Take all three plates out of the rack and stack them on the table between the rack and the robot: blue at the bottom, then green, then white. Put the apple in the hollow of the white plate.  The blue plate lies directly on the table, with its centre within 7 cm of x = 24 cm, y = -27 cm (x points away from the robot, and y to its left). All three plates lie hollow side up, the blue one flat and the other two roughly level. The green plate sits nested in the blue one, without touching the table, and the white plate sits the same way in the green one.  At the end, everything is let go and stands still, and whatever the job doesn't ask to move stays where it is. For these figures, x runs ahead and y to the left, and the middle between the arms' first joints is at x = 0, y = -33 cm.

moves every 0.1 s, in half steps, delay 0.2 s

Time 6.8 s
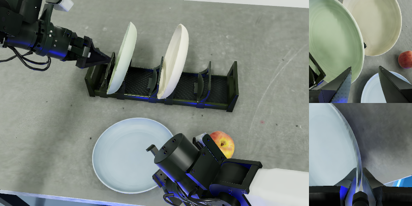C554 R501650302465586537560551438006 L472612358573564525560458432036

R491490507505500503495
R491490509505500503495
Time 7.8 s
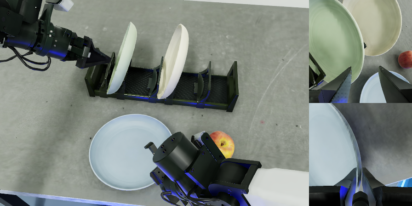C554 R500649303463584539558554439006 L472612358573564525560458432036

R500516500505500503495 L513506508
R498530502509498507495 L527514516
R498542500509498507495 L540522526500500500490
R498544502507498507495 L545526534502498500490
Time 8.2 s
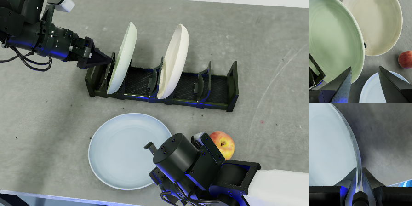C554 R500650303462583541558556440006 L473614358573564524559458432036

R498530502505500505495 L534522527502496500491
R500520500 L523514519
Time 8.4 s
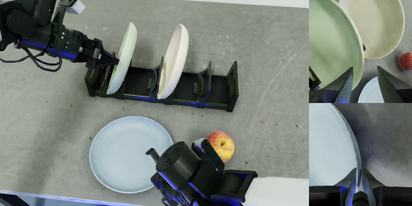C554 R500655303460581542557558442006 L477616360573564522559457431029

R500508500 L510504513504496499476
R504508497 L501502510502496502477
